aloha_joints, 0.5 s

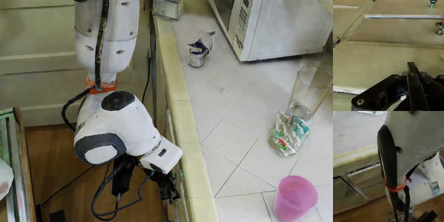R joints 3 46 -12 -148 10 213 4, 428 -141 -125, 29 -25 -92, 32 93 -15, 0. Camera 239 -527 641, 27 64 -72, 92 -39 0
[0.047, 0.795, -0.204, -2.577, 0.170, 3.711, 0.067, 0.00]

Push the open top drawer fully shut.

[0.025, 0.819, -0.202, -2.541, 0.151, 3.730, 0.065, 0.00]
